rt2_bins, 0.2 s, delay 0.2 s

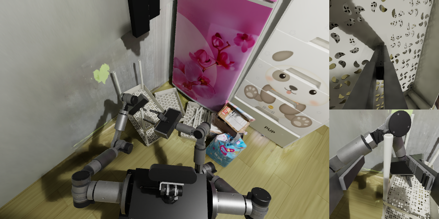R 414 142 571, 42 85 -30, 90 -44 1, 60. L 609 204 295, 28 -33 -90, 57 -69 44, 0. Camera -90 32 1486, 52 2 -86, 8 -100 3

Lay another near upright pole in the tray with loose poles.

0 137 142 123 128 130 128 131 128 128 127 128 128 128 255
